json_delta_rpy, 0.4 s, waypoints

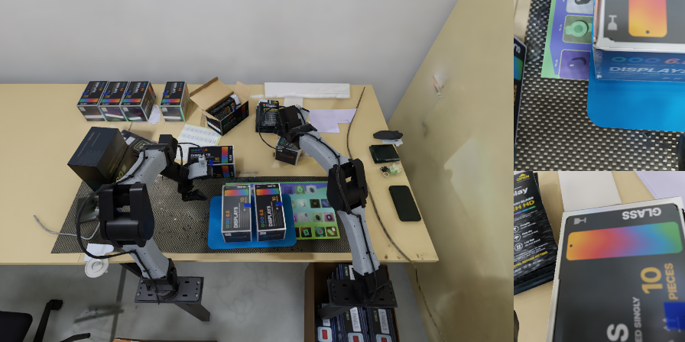R 605 -107 115, 75 -10 -65, -30 -93 -21, 98. L 328 227 112, 10 -57 -81, -99 -13 -3, 98. Camera -169 30 925, 57 1 -82, 2 -100 0

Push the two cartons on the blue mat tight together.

{"right": {"position": {"x": -8.8, "y": -14.0, "z": -8.5}, "rotation": {"roll": 0.8, "pitch": 3.3, "yaw": -1.5}}, "left": {"position": {"x": -62.6, "y": -9.3, "z": -23.9}, "rotation": {"roll": -9.3, "pitch": 0.1, "yaw": -2.2}}}
